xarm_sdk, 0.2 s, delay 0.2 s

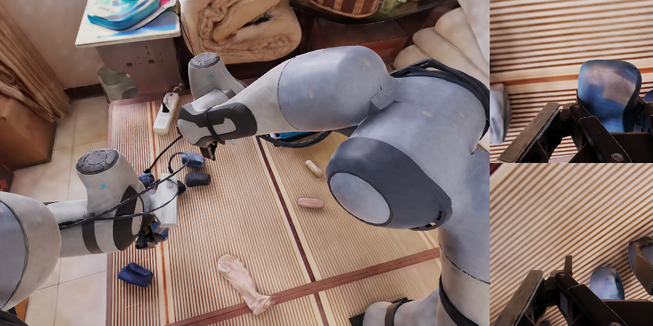R 618 -5 99, 2 0 -100, -76 65 -2, 67. L 401 231 79, -3 1 -100, -99 11 3, 48. Camera 88 59 794, 54 -16 -83, -29 -96 0
right.set_servo_cartesian([617.5, -5.5, 99.4, -179.0, 0.7, -130.3])
right.set_gripper_position(648)
left.set_servo_cartesian([400.5, 230.8, 78.6, 178.3, 0.2, -96.5])
left.set_gripper_position(461)

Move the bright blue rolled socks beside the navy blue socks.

right.set_servo_cartesian([641.5, 49.7, 91.5, -180.0, -0.4, -125.3])
right.set_gripper_position(650)
left.set_servo_cartesian([375.3, 235.1, 51.7, 179.8, 0.0, -96.0])
left.set_gripper_position(78)
